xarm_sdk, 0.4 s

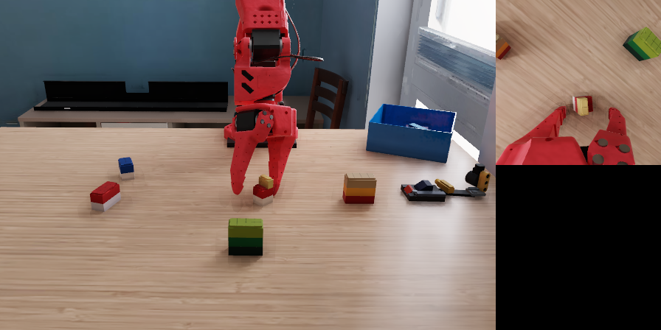R 177 -2 16, 42 1 -91, 58 -77 26, 43. Camera 652 -14 245, -92 -1 -40, -1 100 0
arm.set_servo_cartesian([176.9, -1.7, 16.5, 164.0, -19.1, 42.5])
arm.set_gripper_position(320)

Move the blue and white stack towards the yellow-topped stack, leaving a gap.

arm.set_servo_cartesian([173.0, -8.6, 43.8, 166.4, -16.6, 41.6])
arm.set_gripper_position(328)
